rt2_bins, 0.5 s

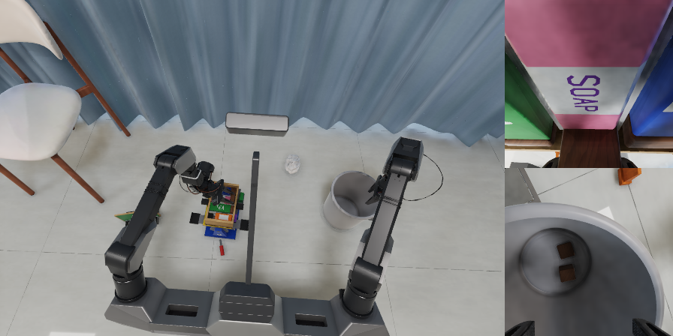R 336 -491 286, -9 26 -96, -90 39 19, 65. L 342 89 166, -5 -77 -63, 100 -5 -1, 36. Camera -122 -13 1284, 49 1 -87, 6 -100 2

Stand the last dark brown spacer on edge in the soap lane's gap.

0 128 128 128 128 128 128 78 128 128 128 127 129 127 105
